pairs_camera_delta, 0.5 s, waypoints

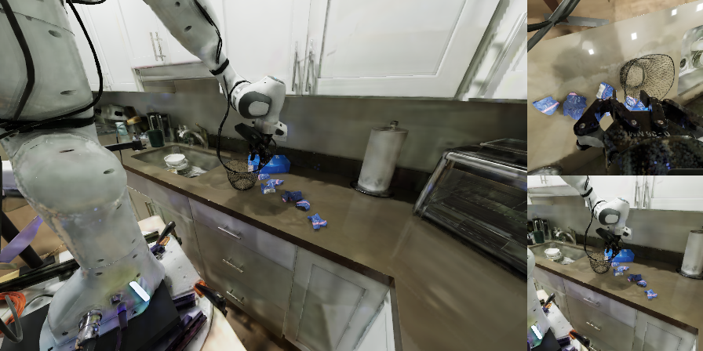R -33 -59 759, -21 75 63, -63 -60 50, 56. Camera 448, 1 -89 -45

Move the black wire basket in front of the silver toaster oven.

position x=-10 y=+44 z=+41 rotation rx=+0.0 ry=-0.4 rz=-0.2 grip=-1
